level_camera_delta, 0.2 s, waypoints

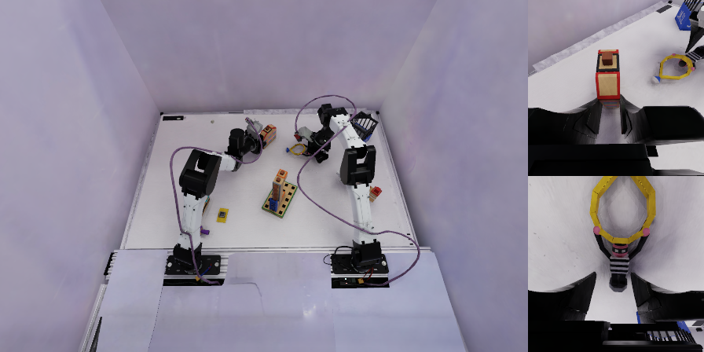R 238 929 663, -30 95 -1, 18 7 98, 70. L -25 904 730, 63 25 73, 76 0 -65, 31. Camera 953, -2 86 51, 100 2 0

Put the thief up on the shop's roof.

R491486511507503507501 L498503499498500500469
